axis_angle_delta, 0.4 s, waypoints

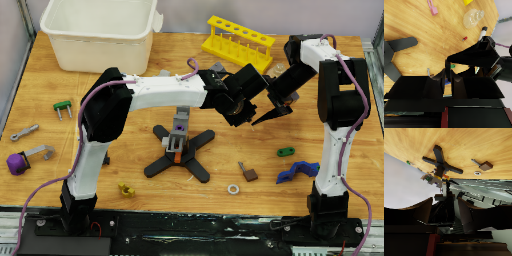R 272 -125 158, -16 68 -72, -75 -56 -36, 67. L 260 -114 155, 66 -20 -73, 35 -78 52, 12. Camera -668 0 1199, 64 2 -77, 3 -100 0

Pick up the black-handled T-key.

right position: 0.9 -5.2 2.1; rotation: -0.53 -0.72 0.44 8.9; gripper: 6.7
left position: -1.2 7.9 3.8; rotation: 0.52 0.66 -0.54 22.6; gripper: 0.0
